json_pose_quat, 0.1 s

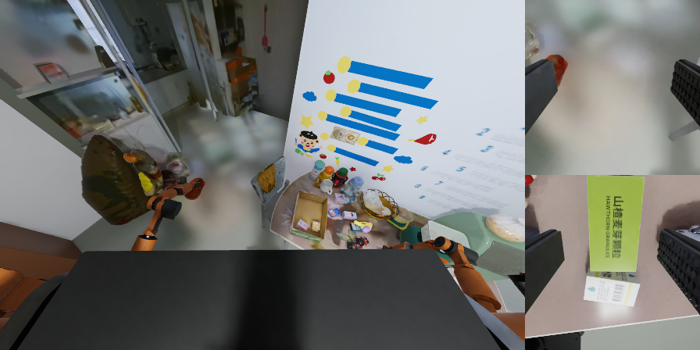R 202 -725 106, 0 0 -100, -65 -76 0, 63. L 562 398 362, 76 1 -65, 0 -100 -2, 73. Base. Camera 58 -1 1059, 62 -1 -78, -1 -100 0
{"right": {"position": [0.202, -0.725, 0.106], "rotation": [0.001, -0.938, 0.346, 0.003], "gripper": 0.063}, "left": {"position": [0.562, 0.398, 0.362], "rotation": [0.009, -0.908, 0.003, -0.419], "gripper": 0.073}, "base": [0.000, 0.000, 0.000]}

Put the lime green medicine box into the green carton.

{"right": {"position": [0.203, -0.731, 0.102], "rotation": [0.000, -0.938, 0.348, -0.001], "gripper": 0.070}}
